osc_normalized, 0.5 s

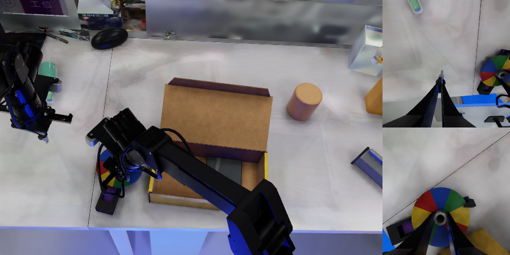R 364 135 42, 23 40 -89, 84 -53 -2, 25. L 396 315 108, 1 0 -100, -9 -100 0, 7. Camera -4 -1 857, 51 -3 -86, 6 -100 7

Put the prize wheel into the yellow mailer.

[-0.087, 0.017, 0.033, 0.017, 0.084, 0.005, 1.00, 0.000, 0.000, 0.000, 0.000, 0.000, 0.000, 1.00]
